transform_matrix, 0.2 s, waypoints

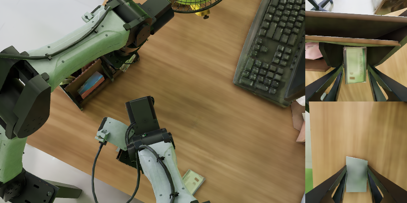R 206 17 14, -3 33 -94, 100 7 -1, 47. L 398 145 92, 9 33 -94, 96 -28 0, 56. Camera 109 -93 947, 24 11 -97, 43 -90 0
right matrix: -0.064 0.997 -0.032 0.206 0.940 0.071 0.334 0.017 0.335 -0.009 -0.942 0.014; gripper: 0.047
left matrix: 0.263 0.960 0.091 0.398 0.903 -0.279 0.327 0.145 0.339 -0.004 -0.941 0.092; gripper: 0.056

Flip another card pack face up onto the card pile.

right matrix: -0.054 0.998 -0.036 0.207 0.943 0.063 0.327 0.016 0.328 -0.017 -0.944 0.031; gripper: 0.042
left matrix: 0.268 0.959 0.089 0.398 0.904 -0.282 0.322 0.144 0.334 -0.006 -0.943 0.094; gripper: 0.055
